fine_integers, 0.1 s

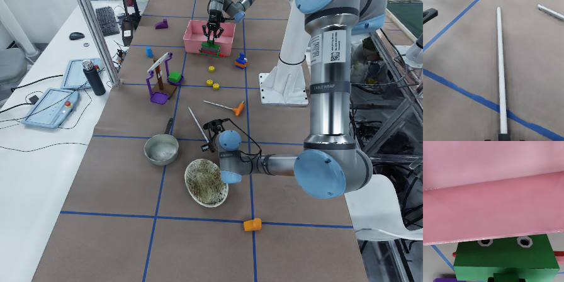R 428 -261 133, 15 61 -78, -96 27 2, 29. L 396 442 33, 26 -50 -83, -89 -45 0, 32. Camera 366 1136 1015, 2 -59 -81, -100 -4 0
42795,-26129,13325,-15378,20417,5685,2914,39555,44229,3281,23334,-14356,7208,3197

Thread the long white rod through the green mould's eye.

42784,-26131,13307,-15401,20428,5663,5,39513,44140,1996,23347,-14352,7186,2839
